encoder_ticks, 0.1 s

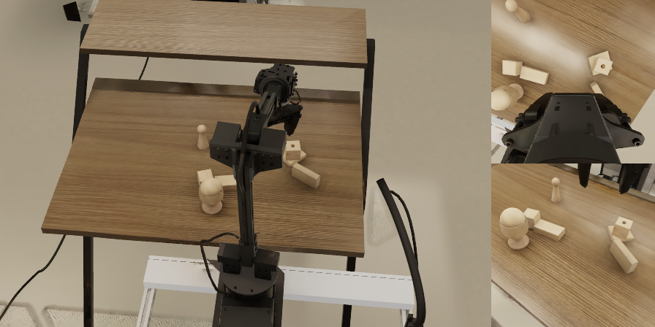R joints -8 -3 21 6 66 -36, 285 -31 140, 11 7 -99, 42 -91 -1, 46. Camera -663 -49 1091, 67 5 -74, 7 -100 -1
1954,2010,2286,2120,2804,1636,46

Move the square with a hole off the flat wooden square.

1936,2098,2207,2104,2815,1680,46
